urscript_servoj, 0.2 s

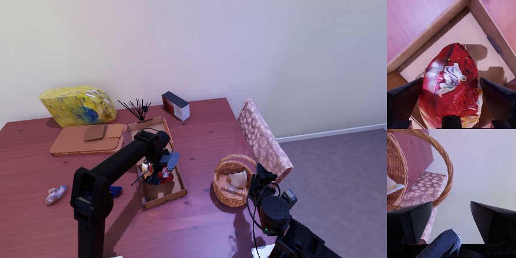R joints 42 29 28 -9 48 102, 243 -252 248, 99 -10 -11, 11 -7 99, 60. L joints -29 121 102 -69 5 85, 359 102 77, 0 -8 -100, -92 39 -3, 85. Camera -68 -28 801, 69 -3 -72, -7 -100 -3
servoj([0.7381, 0.5026, 0.4809, -0.1619, 0.8418, 1.7715]) # right
rq_move(80) # right
servoj([-0.5029, 2.1136, 1.7718, -1.2032, 0.0925, 1.4888]) # left
rq_move(10) # left

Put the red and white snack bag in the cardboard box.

servoj([-0.5069, 2.1252, 1.6885, -1.1003, 0.1357, 1.4946]) # left
rq_move(18) # left
